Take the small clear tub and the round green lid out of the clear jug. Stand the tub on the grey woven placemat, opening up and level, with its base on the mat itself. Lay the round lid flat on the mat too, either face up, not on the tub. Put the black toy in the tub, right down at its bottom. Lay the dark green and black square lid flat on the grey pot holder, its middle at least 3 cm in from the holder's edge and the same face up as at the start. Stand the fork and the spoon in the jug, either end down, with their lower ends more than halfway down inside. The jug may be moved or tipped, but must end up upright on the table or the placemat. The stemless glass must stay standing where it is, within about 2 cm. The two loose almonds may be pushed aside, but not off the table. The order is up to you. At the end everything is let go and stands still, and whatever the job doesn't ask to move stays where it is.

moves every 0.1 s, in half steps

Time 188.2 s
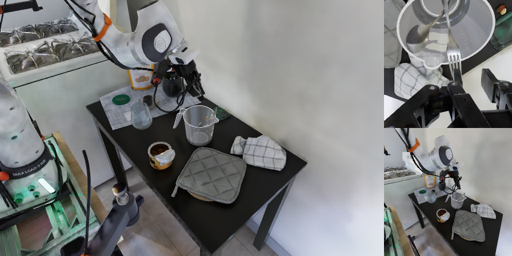C541 R508625435545589504506493600025e401501383

R535512572504532538500
R536522562502524530500
R544532567502524530500
R549538571502526534500
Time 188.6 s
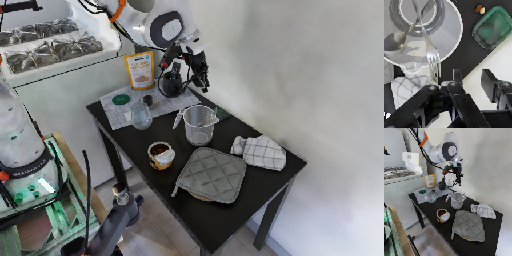C541 R513623445531595502523490597025e406505389

R542536562502524530500
R545538573502526534500
R546542579504528536500
R536538566504524532500
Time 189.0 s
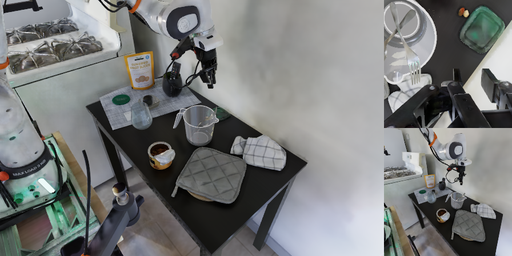C541 R519624453520598502537491593025e413511396

R536552568506526532500
R534568570506528534500
R528590565505522528500
R525608559503514522500
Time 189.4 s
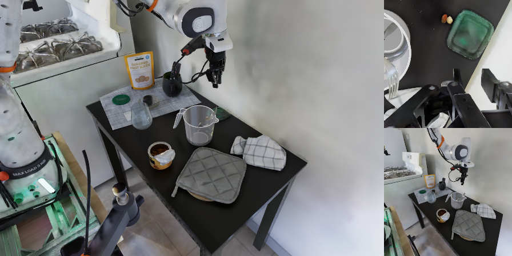C541 R525630461511599503548492588025e422519403

R518622552502508516500
R507598541502506514500
R504596534501504512500
R502596530503504510500
